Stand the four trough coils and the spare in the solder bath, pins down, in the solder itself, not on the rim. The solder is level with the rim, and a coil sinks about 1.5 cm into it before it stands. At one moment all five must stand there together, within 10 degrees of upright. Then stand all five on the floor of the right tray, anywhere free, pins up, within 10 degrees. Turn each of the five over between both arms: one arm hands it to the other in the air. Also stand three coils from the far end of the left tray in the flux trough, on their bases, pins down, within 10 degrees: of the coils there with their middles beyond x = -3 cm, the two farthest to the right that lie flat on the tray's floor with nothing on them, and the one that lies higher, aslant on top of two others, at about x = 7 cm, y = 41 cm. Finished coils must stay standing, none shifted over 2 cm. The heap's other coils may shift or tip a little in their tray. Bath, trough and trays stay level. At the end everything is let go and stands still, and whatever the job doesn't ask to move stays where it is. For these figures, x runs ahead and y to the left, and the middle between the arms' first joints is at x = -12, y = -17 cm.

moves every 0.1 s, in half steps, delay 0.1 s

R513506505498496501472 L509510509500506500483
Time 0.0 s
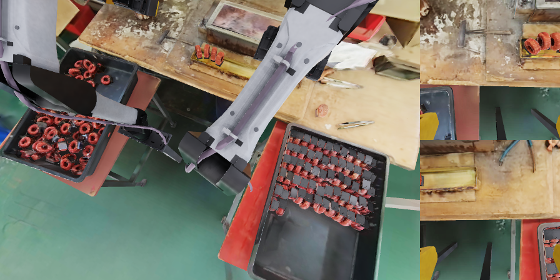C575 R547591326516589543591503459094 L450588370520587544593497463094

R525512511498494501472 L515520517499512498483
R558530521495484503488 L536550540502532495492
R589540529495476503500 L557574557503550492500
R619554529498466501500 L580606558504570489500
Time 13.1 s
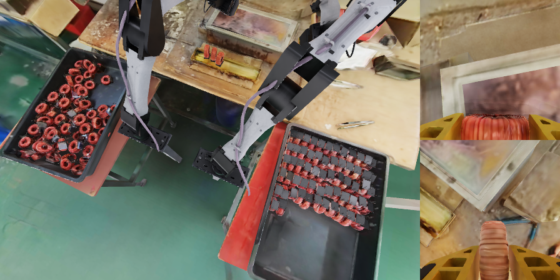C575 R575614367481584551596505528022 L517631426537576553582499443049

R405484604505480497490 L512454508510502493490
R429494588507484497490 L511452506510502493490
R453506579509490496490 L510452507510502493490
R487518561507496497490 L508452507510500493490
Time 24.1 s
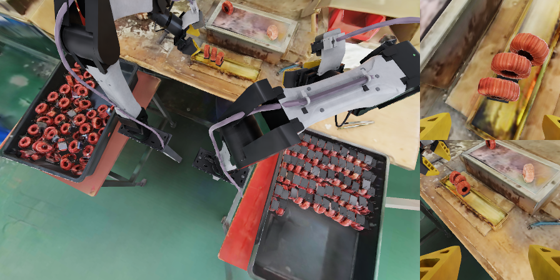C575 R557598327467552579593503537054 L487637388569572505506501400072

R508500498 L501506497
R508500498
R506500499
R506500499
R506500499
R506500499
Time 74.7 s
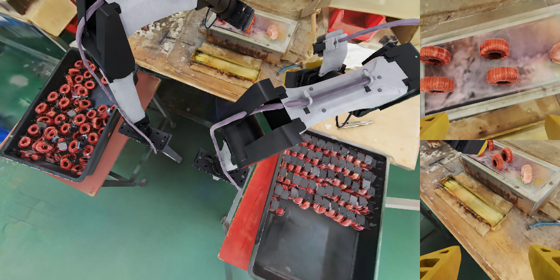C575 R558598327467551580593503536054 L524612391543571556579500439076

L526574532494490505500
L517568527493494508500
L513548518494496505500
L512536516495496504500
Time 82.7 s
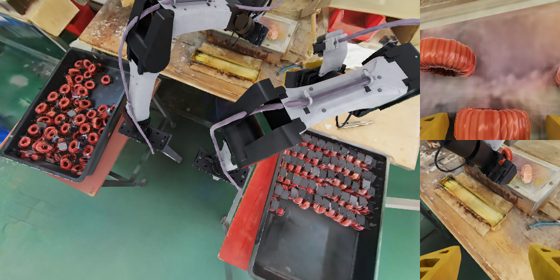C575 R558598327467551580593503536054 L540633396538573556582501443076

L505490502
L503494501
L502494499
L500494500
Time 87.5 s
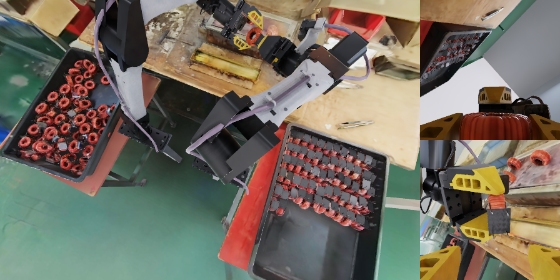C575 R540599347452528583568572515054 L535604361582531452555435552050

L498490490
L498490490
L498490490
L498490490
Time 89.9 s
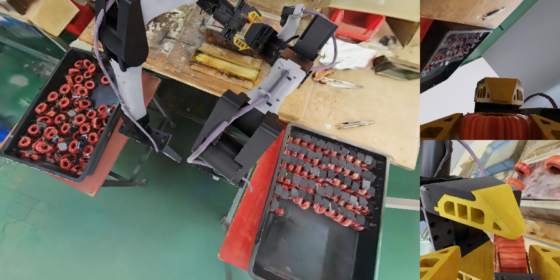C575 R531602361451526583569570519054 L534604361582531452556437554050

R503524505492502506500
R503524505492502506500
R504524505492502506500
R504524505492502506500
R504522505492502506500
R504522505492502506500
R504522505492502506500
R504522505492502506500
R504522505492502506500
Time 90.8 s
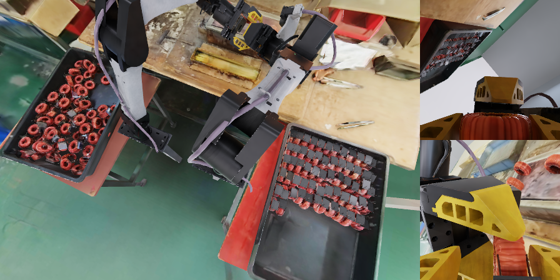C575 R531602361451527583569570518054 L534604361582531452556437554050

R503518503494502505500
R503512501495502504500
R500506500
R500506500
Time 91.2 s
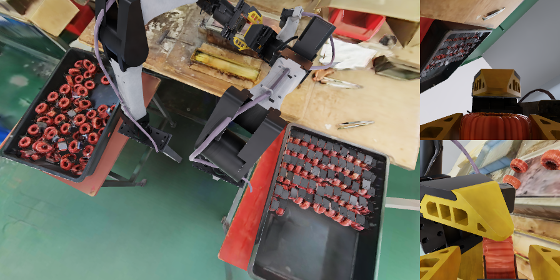C575 R532604362451528583568572516054 L534604361582531452556437554050

R500506500
R500506500
R500506500
R500504500
hold
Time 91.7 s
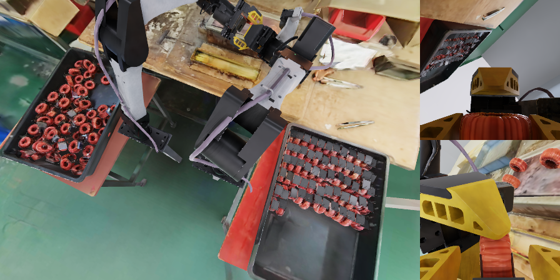C575 R532605362451528582567572515054 L534604361582531452556437554050

hold
hold
R500500500500500500460
R500500500500500500460
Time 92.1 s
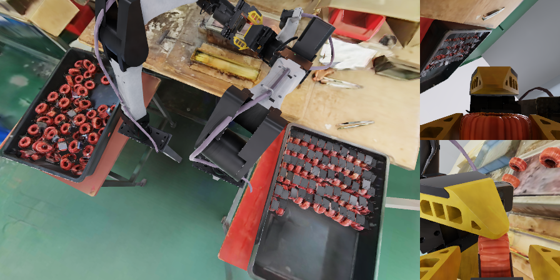C575 R532605362451528582567572515043 L534604361582531452556437554050

R500500500500500500469
R500500500500500500481
R500502500500500500482
R500502500500502500482
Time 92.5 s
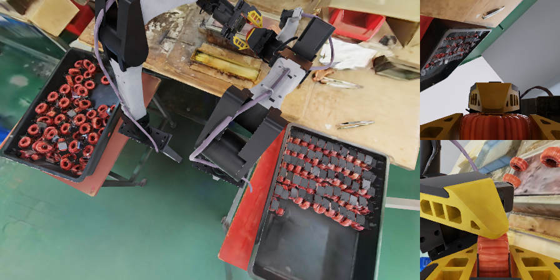C575 R532605362451528582567573515019 L534604361582531452556438555050

hold
hold
hold
hold
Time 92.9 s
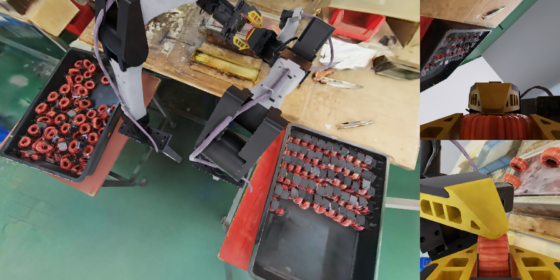C575 R532605362451528582567573516019 L534604361582531452556437555050

L500500500502500499527
L500500500502500499527
L500500500500500500522
R500486500
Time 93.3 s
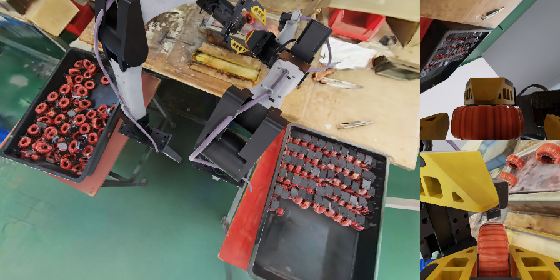C575 R532607362452529583567573513019 L534604361582531452555437554075

R497484499505496497490
R497484499505496497490 L497504499
R497484499505496497490 L497504499
R497484499505496497490 L497504499
R500482496505496497490 L489500505
R503480492505496497490 L480498509
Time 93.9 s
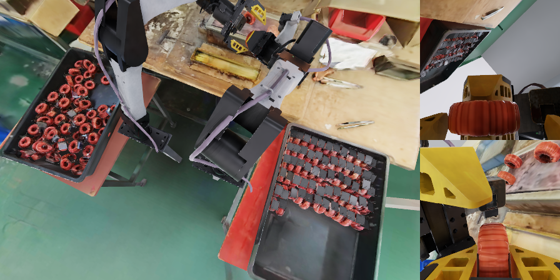C575 R532607362452530583567574512019 L534604361582531452555436554076

R518474476506498495490 L463494524504500500500
R531466463508498494490 L449494537508500498500
R561466447505512487490 L449508546527504496500
R583462442502522477490 L457532549543508498500
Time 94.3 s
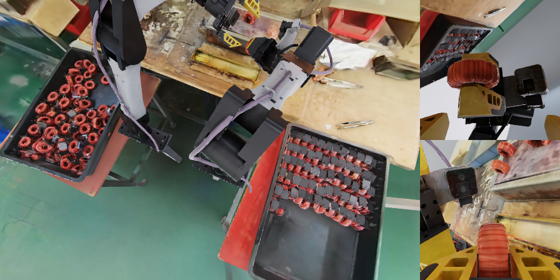C575 R534610357452534581563577505019 L527598363582533453556439556076

R606482429488540468490 L470572554569512506500
R628504423473554462490 L478602561589514516500
R635524406459564459490 L476610573604514525500
R637534392451570461490 L468610579612512532500
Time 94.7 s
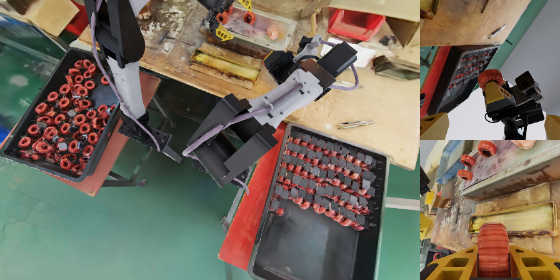C575 R549613344474549583567571479019 L523601370581546464557422528076

R628532372446570464490 L456598582613512540500
R618532355441570468490 L448580583613512544500
R600530339437570474490 L440560594616510550500
R586524328436568477490 L433552597615508557500
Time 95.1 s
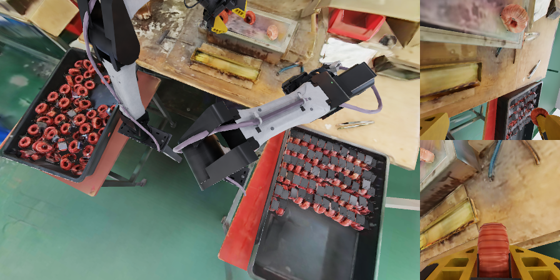C575 R565621324509574567559550436019 L519610383573568496566428479076

R569514320435566479490 L426542596607504565500
R555506315434566482490 L422534593603502569500
R558490321442562489490 L431544585584498567500
R566476328449560495490 L437558573566494562500
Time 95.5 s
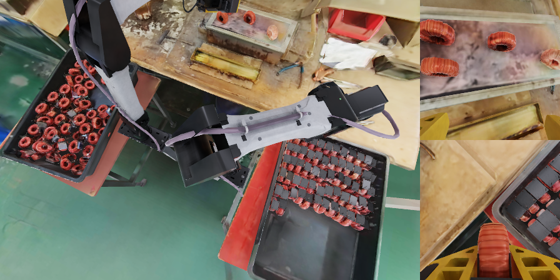C575 R574626297530590531534521408019 L512610398558572538577466446076

R595458343464556499490 L459582554539494550500
R613456355476554505490 L474596539519496542500
R617466353486550509490 L486590526507496530500
R612476351492548510490 L492596517497498526500
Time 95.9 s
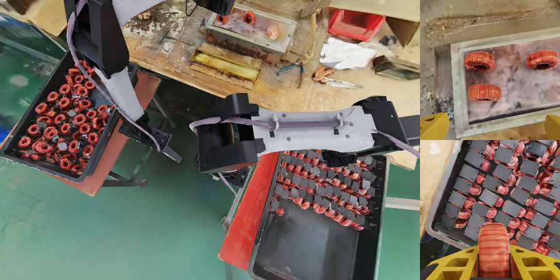C575 R587622273531595505503505400019 L508612407547568557581493442076

R598488344495544509490 L491590509492498521500
R587498341497542508490 L491572504493500519500
R567510335498542510490 L492562502494500516500
R556518331499540512490 L492562502494498516500
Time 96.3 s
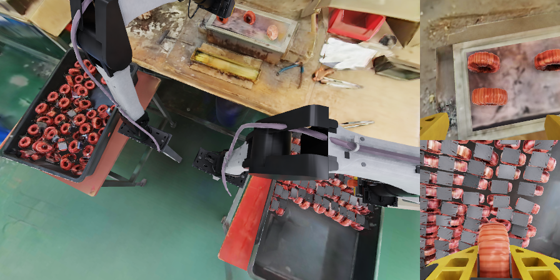C575 R603623249523597497477503403019 L509615408545568558581495442076

R537530328501538511490 L492562502494498516500
R525538325502538508490 L492562502494498516500
R503548327502536510490 L492562502493498514500
R490552331502536510490 L492560502493498514500
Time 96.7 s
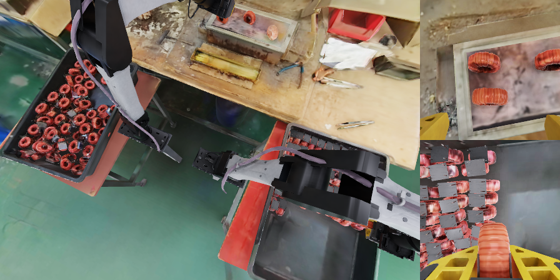C575 R609629221514599495455502411019 L509615408545568558581496442076

R481568354505530511490 L492560502493498514500
R478580376506524513490 L491560500493498514500
R482594418509516514490 L491560500493498514500
R488604446509508514490 L491560500493498514500
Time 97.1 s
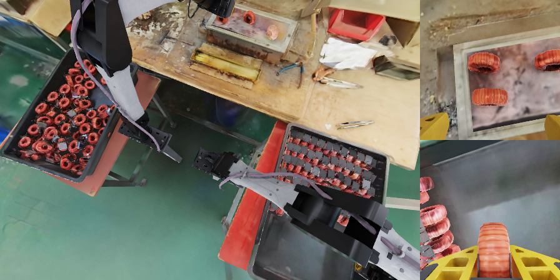C575 R606641199505600498439502420019 L509615408545568558581496442076

R492594468507504510490 L491560500493498514500
R500582476503502505490 L492560502493498514500
R494558483 L494554501493500514500
R488548488 L496542500494500511500
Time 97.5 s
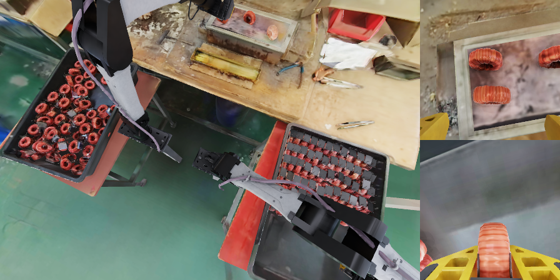C575 R606655196501600502437502422019 L508618409543570557582497443076

R487530491 L495528498495500509500
R488516492 L497526497497500508500
R490512492 L497526497497500508500
R490512492 L497526497497500508500
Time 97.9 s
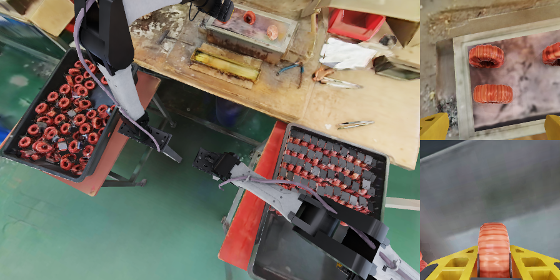C575 R606657196500600502437502422019 L508619409542570557582497443076

R490512492 L497526497497500508500
R490512492 L497526497496500506500
R489512490 L497526497496500506500
R489512490 L498526496496500506500
R490512492 L498526496496500506500
R490512492 L497526497496500506500
R489512490 L497526497496500506500
R490512492 L498526496496500506500
R490512492 L498526496496500506500
R490512492 L497526497496500506500
R490512492 L497526497496500506500
R484520490 L497536499494502507500
R479528488503502505490 L499548503493502508500
R481534487 L501554506493502508500
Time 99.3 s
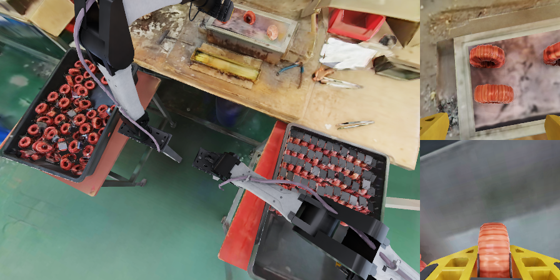C575 R605659196499600503437502422019 L508619409542571557582498443076

R485532483 L501556511494502507500
R486540484 L501546511496502506500
R485546487 L500542509496502506500
R484542490 L505546511496500506500
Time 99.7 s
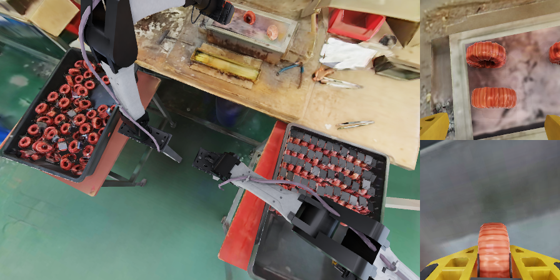C575 R605662196499600503437502422019 L509624410541571557582499442076

R484536490 L508550518495500504500
R490526489 L510554522495500504500
R498518490498500501490 L514550525
R498516490 L513532523
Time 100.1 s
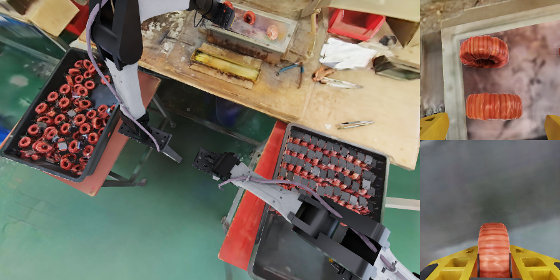C575 R605665196499600503437502422019 L510630412540573555581499442076

R496516491 L510518522
R491516491 L508498518
R491514491 L506488517
R491514491 L505490515
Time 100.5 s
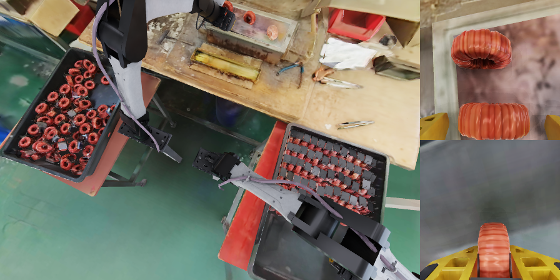C575 R605665196500600502437502422019 L511633414540574555581499442076

R491514491 L503496512
R491514491 L502504508
R491514491 L502508508
R492512493 L502508508
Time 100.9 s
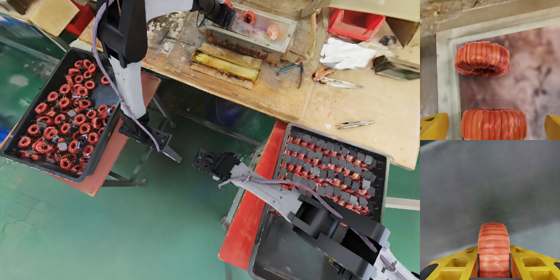C575 R605666196500600502437502422019 L512631415541573556581499442076

R492512493 L501508506
R494512492 L500504504
R492512493 L500504504
R494512492 L500504504
R492512493 L498504505
R492512493 L500504504
R494512492 L500504504
R492512493 L500504504
R492512493 L500504504
R492512493 L500504504
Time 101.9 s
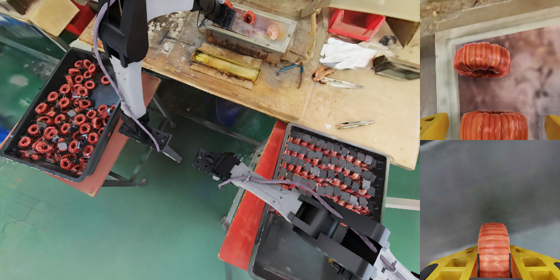C575 R605666196500600502437502422019 L512632415540573555581499442076

R492512493 L499504503
R492512493
R493510494
R493510494
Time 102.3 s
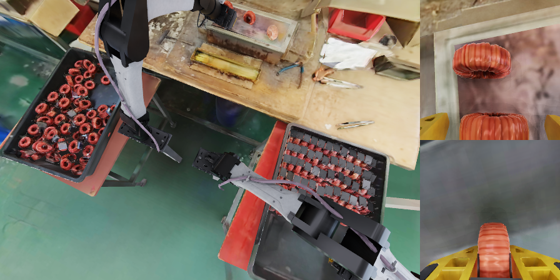C575 R605666195500600502437501422019 L512632415540573555581499442076

R496508495
R497504497
R498504496
R498504496
R498502496
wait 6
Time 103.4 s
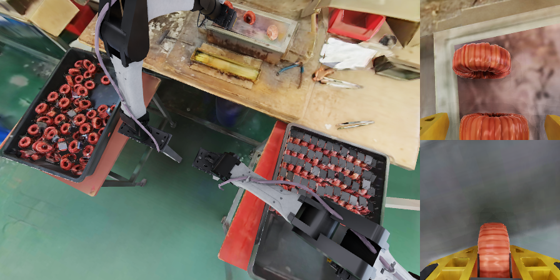C575 R604667195499600502437501422019 L512632415540573555581499442076

hold
hold
R502496499
R502496499500500500524 L500500500502500499460
R502496499500498500524 L500500500502500499460
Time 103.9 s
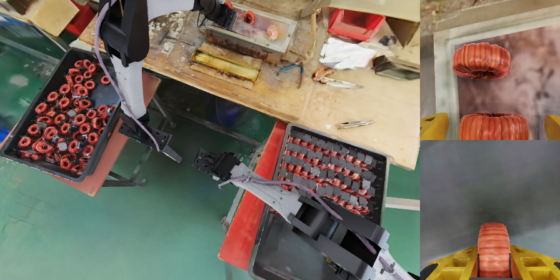C575 R604668195499600502437501422022 L512632415540573555581499442065

R504496498499500498518 L500500500502500499460
L500500500502500499460
L500500500502500499460
L500500500502500499460
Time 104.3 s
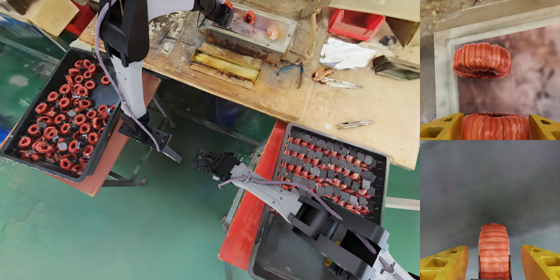C575 R604667195499600502437501422042 L512632415540573555581499442050

hold
hold
R502486499
R502474499 L498504496
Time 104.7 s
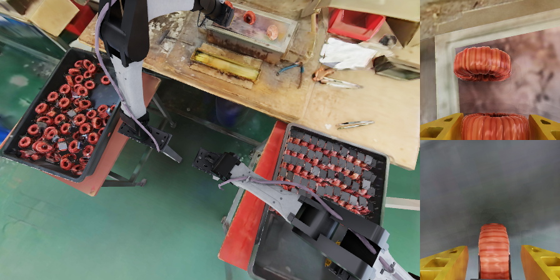C575 R604667195499600502437501422042 L513632416541572556581499442050

R505444497 L498498496
R506422495497500495500 L497490497
R513394494490500489500 L497462497
R513372499488498484500 L498434496
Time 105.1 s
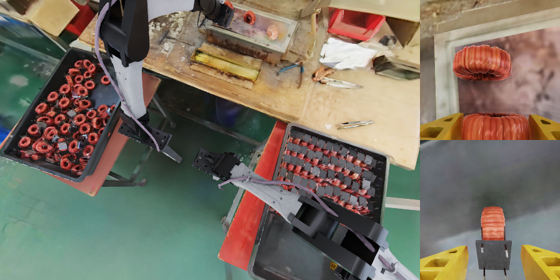C575 R604661195498600503437501422042 L512632416540573556581499442050

R519352522483494477500 L493394481
R529330544477488469500 L494358472506500493490
R530340589479478470500 L498352448501500482490
R534372634485470476500 L509346430498498468490
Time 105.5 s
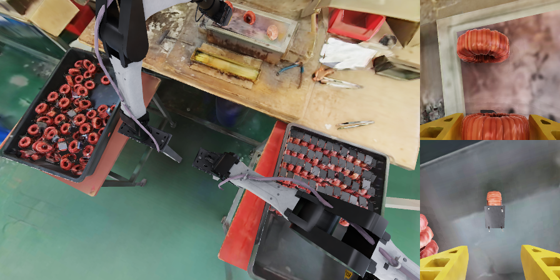C575 R605642197506600496439501421042 L509628411536579549581499442050

R524412665490462483500 L538380412475496450490
R511434671494462487500 L562422401451494437490
R489440671494462487500 L578462393424492432490
R478440667494462483500 L587476387408490430490
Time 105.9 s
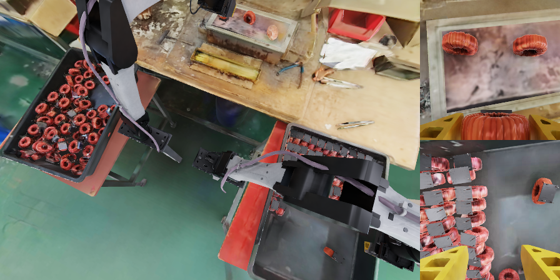C575 R609629222515599493457501410042 L513615400549577540581476446050

R458446665493462481500 L583474380396490433490
R446454664496460482500 L580476377388492439490
R427468657496460482500 L568476376380494450490
R418480651498458481500 L561478375372498458490
